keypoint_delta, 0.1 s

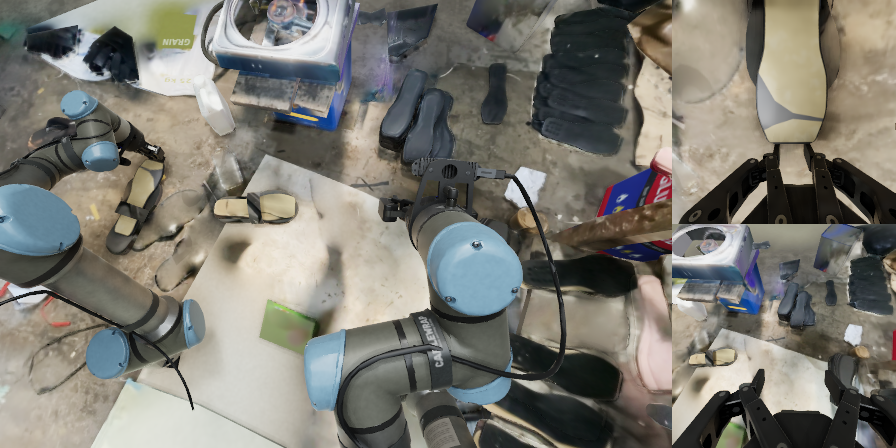R 123 560 170, 6 87 49, 99 0 -12, 88. L -668 960 470, 0 100 0, -96 0 29, 39. Camera 980, -5 97 23, 100 5 0

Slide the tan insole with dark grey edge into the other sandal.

R500500500496500501504500499 L492497471503500499495500502
